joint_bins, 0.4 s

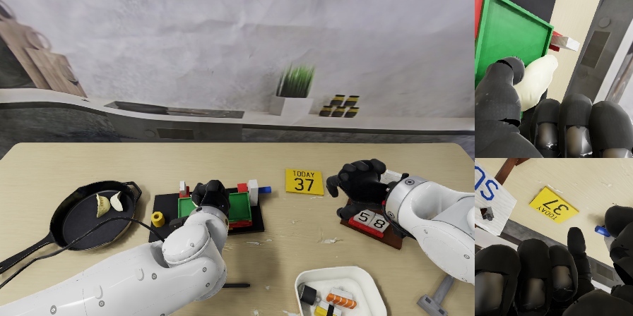R joints -82 -33 63 -109 -50 3 20, 475 -227 152, 0 26 -97, -100 -1 0, 30, tips -42 -143 187, -24 -179 187, -26 -129 97, -21 -133 86, 2 -125 79. L joints 54 -67 -16 -86 105 14 -50, 522 83 69, 30 43 -85, 95 -24 21, 15, tips -29 136 199, -12 155 191, -20 121 110, -9 124 99, -1 121 84. Camera 163 -12 615, 70 1 -72, 0 -100 -1

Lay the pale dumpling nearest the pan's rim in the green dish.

128 128 128 128 128 128 128 81 128 128 128 128 128 128 128 128 128 128 128 128 128 128 128 129 126 128 134 128 130 132 89 128 128 128 128 127 128 128 128 128 128 128 128 128 128 128
